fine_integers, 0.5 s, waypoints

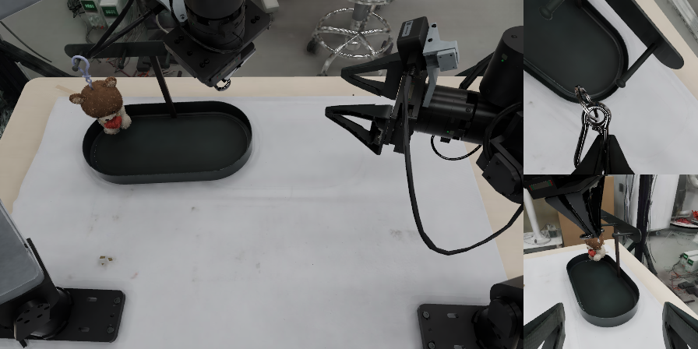R 246 -86 204, 32 94 -11, 95 -33 -1, 68. L 272 70 211, 29 8 -96, 73 -67 16, 4. Camera -80 -1 554, 50 3 -86, 4 -100 -1
24580,-8627,20411,-15504,-10924,-13719,6802,27176,7043,21137,27884,12602,4572,422

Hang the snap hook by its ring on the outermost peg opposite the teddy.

24575,-8623,20436,-15520,-10924,-13725,6890,27922,6428,21429,27594,12829,4962,0
